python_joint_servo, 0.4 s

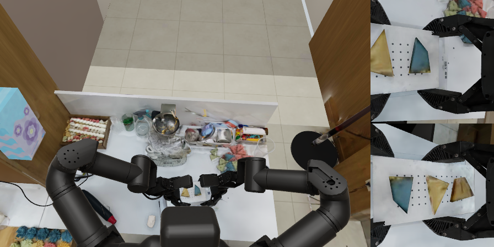R joints 63 -128 -42 -131 -59 21 23, 294 -58 134, -12 53 -84, 98 19 -2, 91. L joints 62 143 44 -136 94 22 13, 284 -3 137, 10 -54 -84, -98 -19 1, 91. Camera -6 7 1316, 49 2 -87, 6 -100 1
right.servo_j([1.096, -2.226, -0.724, -2.293, -1.034, 0.364, 0.398])
right.gripper.move(0.091)
left.servo_j([1.086, 2.494, 0.761, -2.380, 1.637, 0.382, 0.232])
left.gripper.move(0.091)

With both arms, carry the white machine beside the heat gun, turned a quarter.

right.servo_j([1.067, -2.423, -0.886, -2.218, -1.212, 0.406, 0.411])
right.gripper.move(0.070)
left.servo_j([0.854, 2.217, 0.673, -2.484, 1.584, 0.503, 0.079])
left.gripper.move(0.070)
